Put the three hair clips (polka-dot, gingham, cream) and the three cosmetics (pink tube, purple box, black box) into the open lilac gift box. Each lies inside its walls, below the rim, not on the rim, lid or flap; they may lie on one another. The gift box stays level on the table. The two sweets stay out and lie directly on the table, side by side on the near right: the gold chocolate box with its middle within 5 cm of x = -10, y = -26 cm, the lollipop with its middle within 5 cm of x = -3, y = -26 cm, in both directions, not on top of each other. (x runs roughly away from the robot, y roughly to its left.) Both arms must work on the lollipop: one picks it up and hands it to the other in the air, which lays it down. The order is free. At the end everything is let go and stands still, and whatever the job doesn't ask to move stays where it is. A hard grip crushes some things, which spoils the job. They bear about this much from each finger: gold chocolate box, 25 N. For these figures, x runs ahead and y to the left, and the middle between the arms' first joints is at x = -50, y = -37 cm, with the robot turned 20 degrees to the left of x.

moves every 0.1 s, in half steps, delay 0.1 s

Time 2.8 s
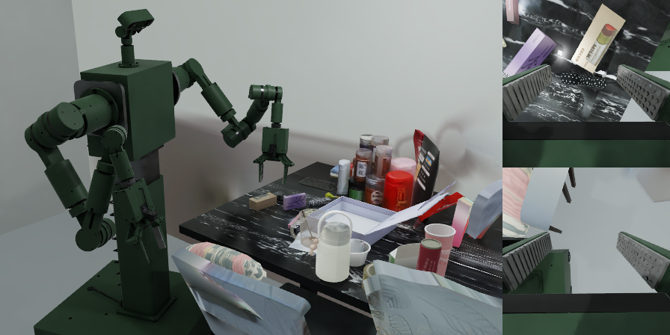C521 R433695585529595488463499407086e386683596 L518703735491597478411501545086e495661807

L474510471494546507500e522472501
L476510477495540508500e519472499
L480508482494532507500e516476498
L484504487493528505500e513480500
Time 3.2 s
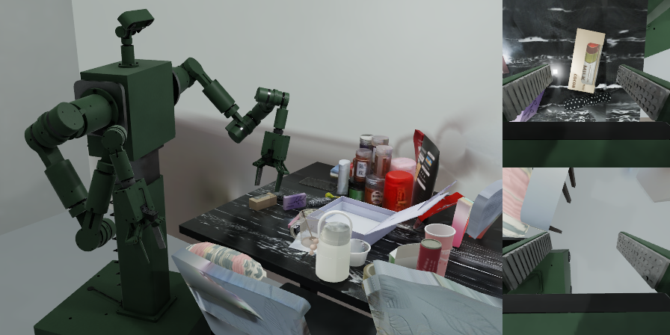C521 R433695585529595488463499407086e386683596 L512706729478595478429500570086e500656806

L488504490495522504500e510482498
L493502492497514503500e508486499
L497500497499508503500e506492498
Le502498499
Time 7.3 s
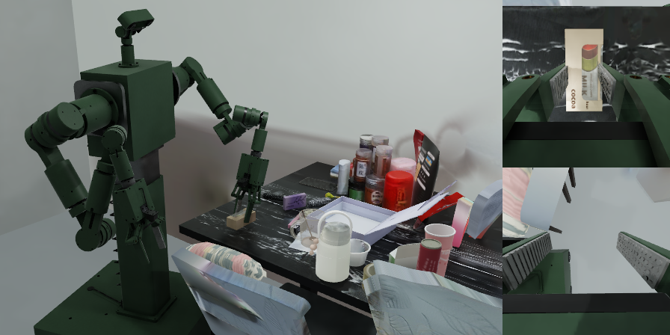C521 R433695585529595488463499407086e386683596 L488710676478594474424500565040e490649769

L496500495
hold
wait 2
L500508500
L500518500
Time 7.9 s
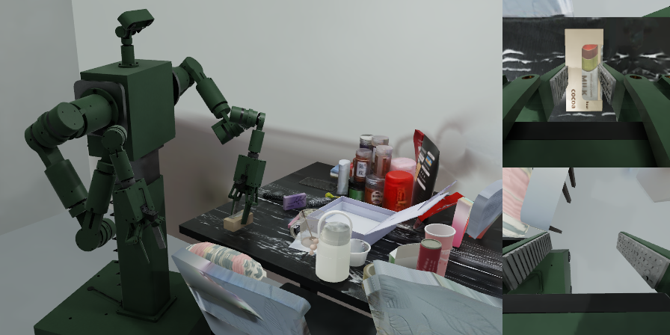C521 R433695585529595488463499407086e386683596 L488710675478594474424500565040e489649767

L500522500
L501520502e482524498
L501516502e480524497
L495512498
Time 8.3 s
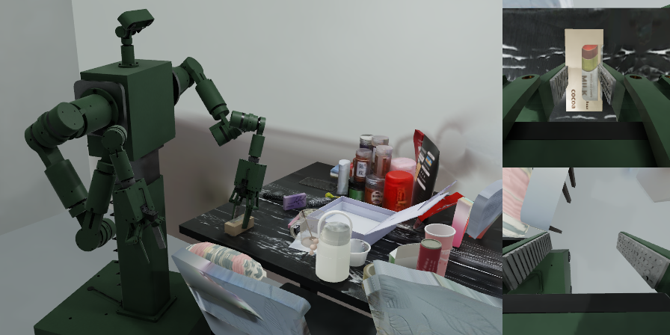C521 R433695585529595488463499407086e386683596 L488714675478594474424500565040e487651766

L497504499500498500523
L500500500500498500523
L500500500500500500516
hold
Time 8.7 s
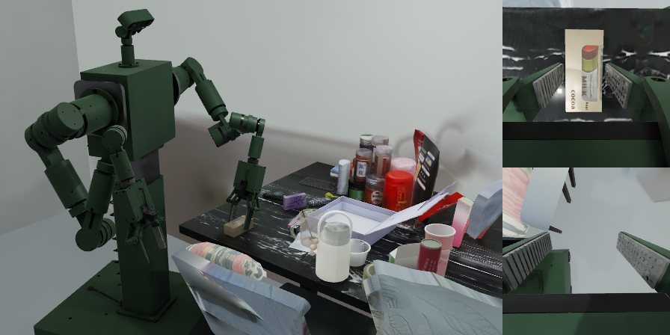C521 R433695585529595488463499407086e386683596 L488715675478594474423500564061e486652766

L500480500e493502494
L500460500e497494491
L500436500
L503420501
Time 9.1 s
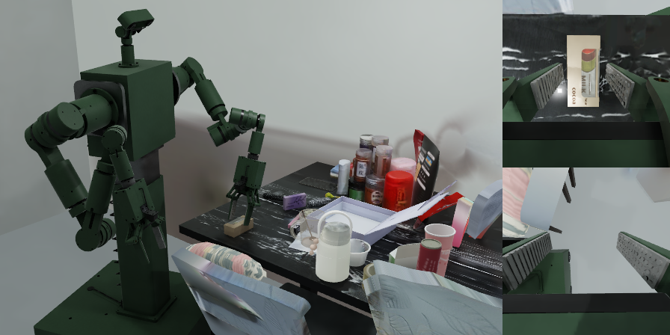C521 R433695585529595488463499407086e386683596 L488707676478594474424500565061e486651766

L513424525496482500491
L526430552493466498491
L528444560493464498493
L528452558493464498500
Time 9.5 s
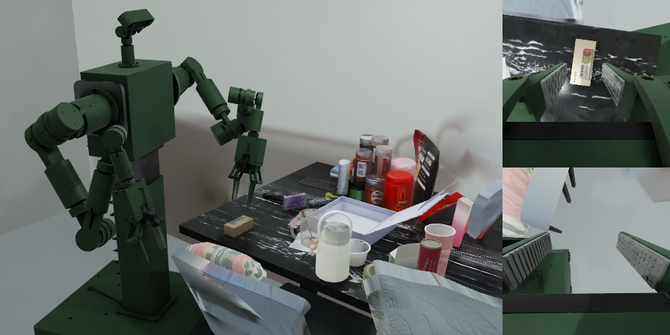C521 R433695585529595488463499407086e386683596 L492691684485593467412503548050e489652771

L528456558496466500500
L528454560496466500500
L516474532496480500500
L501496504
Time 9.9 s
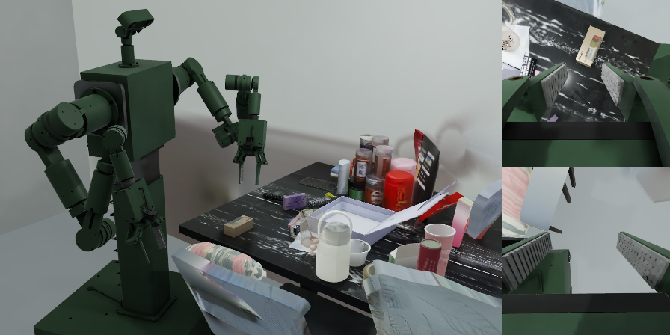C521 R433695585529595488463499407086e386683596 L497683695493592461404505527050e490657777

hold
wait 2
L506504504499496498500e500504504
L517518513501486497500e494516513
L530536523502472499500e487530522
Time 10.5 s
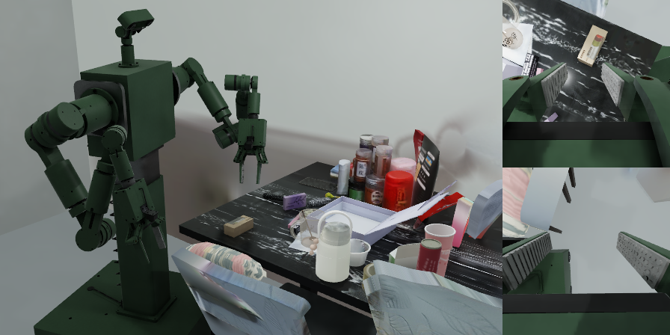C521 R433695585529595488463499407086e386683596 L499684696497592461403506522050e489660780

L541548536501458497500e479544535
L548556550500448496500e472554546
L550560560499444496500e465558556
L545560571496440495500e458560560
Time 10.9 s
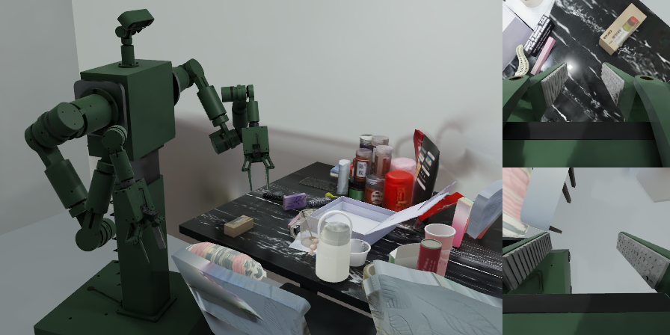C521 R433695585529595488463499407086e386683596 L510695707514592462402508483050e483670789

L541554581492438495500e450560567
L532546586490438495500e446556569
L522536588488440496500e444548568
L515526586486444497500e443540566
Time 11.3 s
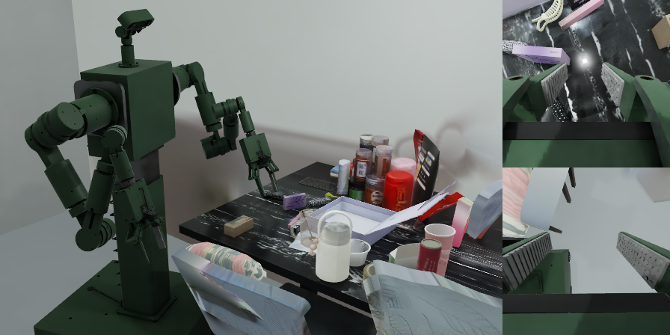C521 R433695585529595488463499407086e386683596 L518705725536587467422509438050e472681803

L509520582486450497500e446532561
L506512574486456497500e450524555
L502506563489464498500e459518545
L500502545490476497500e469510533
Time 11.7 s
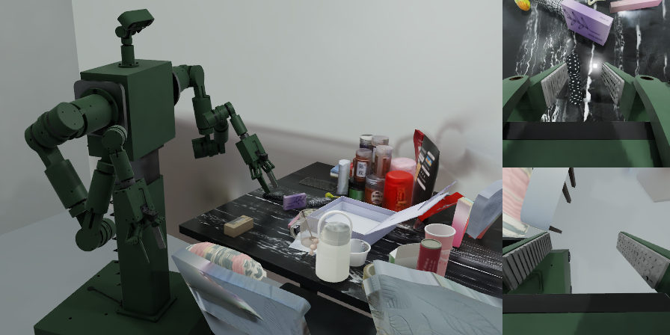C521 R433695585529595488463499407086e386683596 L520707741549583473448502414050e462687814

L498500524493486498500e480506522
L497502510e496502506
hold
hold
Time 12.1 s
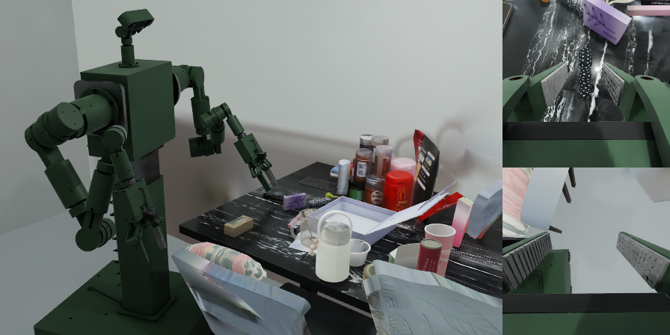C521 R433695585529595488463499407086e386683596 L520707744551582473454500411050e459688818

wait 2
L500510500500502500500
L499520498500504500500
L500524500
L501522502503502501500e470510500
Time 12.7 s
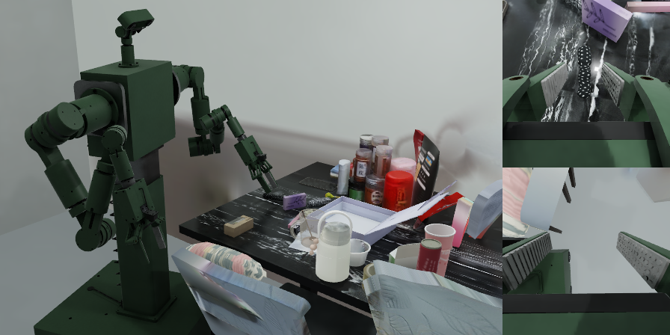C521 R433695585529595488463499407086e386683596 L520710744551582472452500412050e457689820

L499522503e466510495
L497522499
L498518501
L501512502
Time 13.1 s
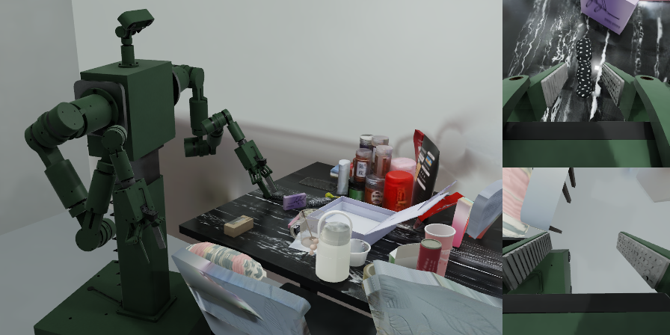C521 R433695585529595488463499407086e386683596 L520714744550582473452500412050e452690820

L500504500500500500462e481506494
L500500500500500500462e479506491
L498500501500500500473
L500500500500502500493
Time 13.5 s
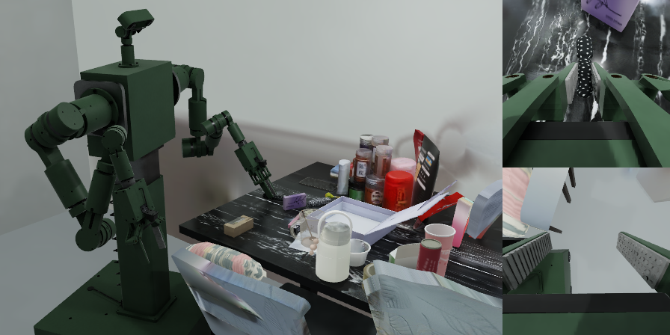C521 R433695585529595488463499407086e386683596 L520715744550582473452500412018e451691819

L500484500500502500495
L500468500500500500495e502502470
L502450495497500499495e512500453
L504436492497502499505
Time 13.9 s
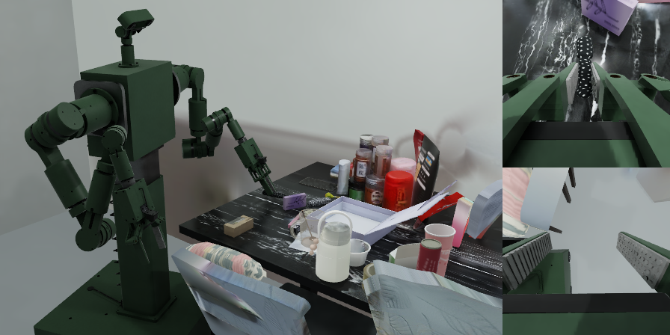C521 R433695585529595488463499407086e386683596 L520709744550582473452500412018e454690814

L517434470496508501500
L530436448495512504500
L537442444492514503500
L538446441491514503500
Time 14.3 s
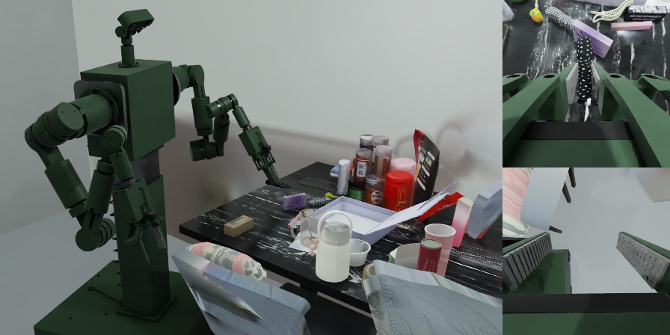C521 R433695585529595488463499407086e386683596 L525696735545582466445496417018e463686803

L522470466496508501500e524482461
L505490492e500496483
hold
hold
